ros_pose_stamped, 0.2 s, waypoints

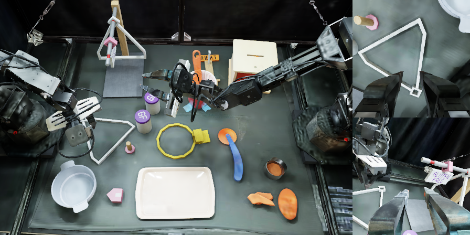R 47 93 222, 29 96 -4, 88 -24 41, 22. L -17 280 65, 2 -13 -99, -46 88 -12, 28. Camera -427 -3 812, 52 1 -85, 3 -100 0
right_pose: {position: {x: 0.0467, y: 0.0926, z: 0.2223}, orientation: {x: -0.475, y: -0.544, z: -0.630, w: 0.287}}
right_gripper: {position: 0.0218}
left_pose: {position: {x: -0.0170, y: 0.2796, z: 0.0655}, orientation: {x: 0.239, y: -0.969, z: 0.064, w: 0.006}}
left_gripper: {position: 0.0279}

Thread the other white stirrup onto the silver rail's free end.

right_pose: {position: {x: 0.0468, y: 0.0926, z: 0.2225}, orientation: {x: -0.475, y: -0.544, z: -0.630, w: 0.287}}
right_gripper: {position: 0.0222}
left_pose: {position: {x: -0.0237, y: 0.2850, z: 0.0634}, orientation: {x: 0.219, y: -0.975, z: 0.034, w: 0.005}}
left_gripper: {position: 0.0276}
